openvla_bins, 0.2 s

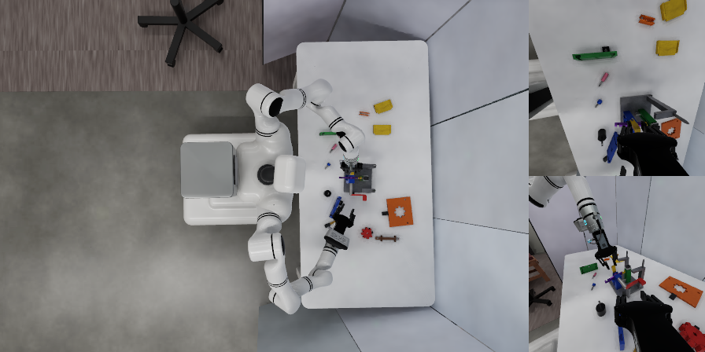R 347 141 1899, 42 -77 49, 88 48 -1, 38. L 366 -24 1903, 20 30 93, 98 4 -22, 21. Camera 2007, 0 -3 -100

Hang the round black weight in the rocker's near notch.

98 118 132 126 128 144 177 127 114 120 127 138 148 97
